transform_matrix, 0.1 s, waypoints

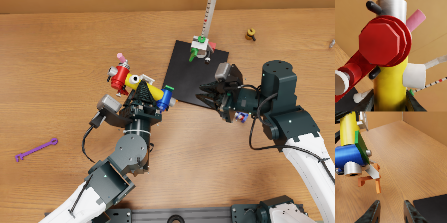R 302 -53 278, 36 86 -36, 90 -43 -12, 25. L 300 96 321, 100 -6 -4, 0 -54 84, 28. Camera 34 43 928, 32 -1 -95, -3 -100 0
right matrix: 0.251 0.897 0.364 0.302 0.277 -0.427 0.861 -0.053 0.927 -0.115 -0.356 0.278; gripper: 0.025
left matrix: 0.071 -0.001 0.997 0.300 0.840 -0.540 -0.060 0.096 0.538 0.842 -0.038 0.321; gripper: 0.028

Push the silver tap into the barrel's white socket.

right matrix: 0.161 0.906 0.390 0.324 0.267 -0.421 0.867 -0.070 0.950 -0.035 -0.310 0.301; gripper: 0.045
left matrix: 0.097 0.019 0.995 0.300 0.814 -0.577 -0.069 0.094 0.573 0.816 -0.071 0.307; gripper: 0.000
